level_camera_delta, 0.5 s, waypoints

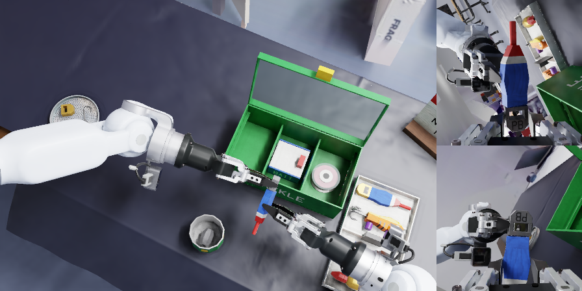R 100 890 240, -83 6 56, 33 86 39, 32. L 103 872 282, 94 16 -30, 0 88 47, 28. Camera 1026, 0 92 38, 100 0 0

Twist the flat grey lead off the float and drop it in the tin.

R497492497487515471487 L499493498513484529488
